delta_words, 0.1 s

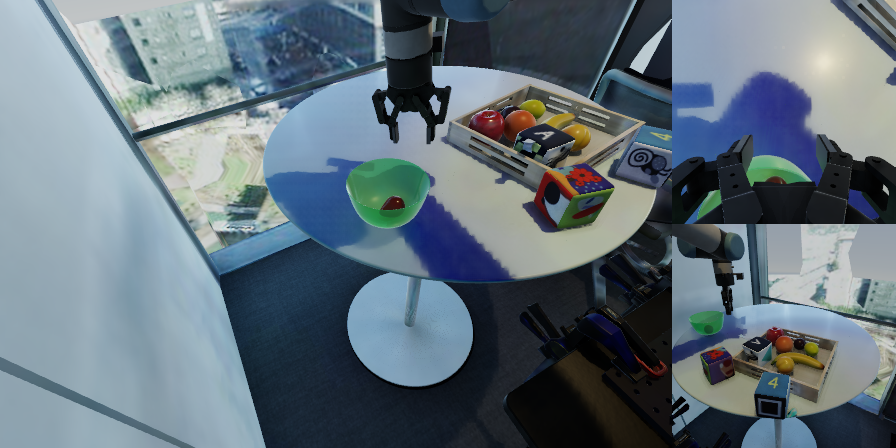R 117 344 561, 11 99 -3, 93 -11 -36, 56. Camera 463, -7 72 69, 100 9 0

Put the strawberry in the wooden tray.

R left 58 down 2 near 85 ccw 8 tipright 1 close 1
